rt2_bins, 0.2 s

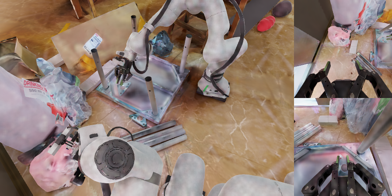R 562 -99 96, 6 77 -63, 99 -12 -5, 24. L 351 441 412, 50 0 -87, 0 -100 0, 85. Camera 100 490 1024, 22 -50 -84, -92 -40 0

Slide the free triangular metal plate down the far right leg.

0 129 126 117 132 125 128 60 128 128 128 128 128 128 0
